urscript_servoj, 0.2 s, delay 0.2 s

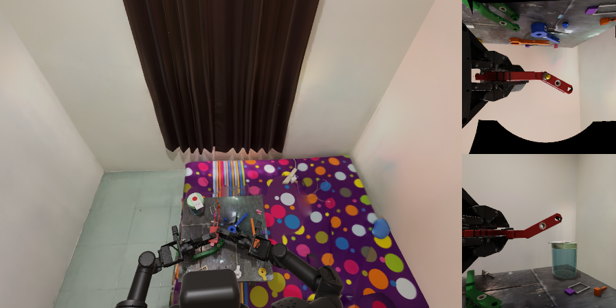R joints -32 -49 65 -89 -129 25 29, 439 -12 151, 38 93 0, 0 0 -100, 16. L joints -4 19 -6 -86 97 64 -14, 416 12 152, 39 -92 3, -1 2 100, 21. Camera -40 -46 1335, 65 -2 -76, 0 -100 2
servoj([-0.5631, -0.8613, 1.1267, -1.5491, -2.2521, 0.4332, 0.4985]) # right
rq_move(217) # right
servoj([-0.0760, 0.3344, -0.0974, -1.5085, 1.6910, 1.1243, -0.2488]) # left
rq_move(207) # left

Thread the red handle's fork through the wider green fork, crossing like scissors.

servoj([-0.5633, -0.8612, 1.1257, -1.5483, -2.2504, 0.4316, 0.4979]) # right
rq_move(255) # right
servoj([-0.0788, 0.3519, -0.1236, -1.5073, 1.7105, 1.0983, -0.2448]) # left
rq_move(255) # left
